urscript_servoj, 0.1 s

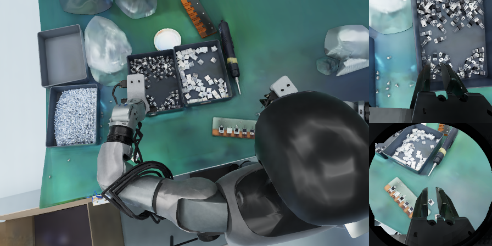R joints -69 -87 94 -42 86 2 -31, 244 -124 98, 63 32 -71, 46 -89 1, 15. L joints -50 67 -42 13 -84 47 13, 332 242 31, 49 -7 -87, -13 -99 0, 19. Camera 38 160 756, 26 -5 -96, -19 -98 0
servoj([-1.1996, -1.5133, 1.6355, -0.7330, 1.5013, 0.0297, -0.5351]) # right
rq_move(209) # right
servoj([-0.8680, 1.1658, -0.7377, 0.2238, -1.4692, 0.8285, 0.2315]) # left
rq_move(196) # left

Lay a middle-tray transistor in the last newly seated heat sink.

rq_move(212) # right
servoj([-0.8633, 1.1718, -0.7351, 0.2285, -1.4700, 0.8264, 0.2318]) # left
rq_move(194) # left
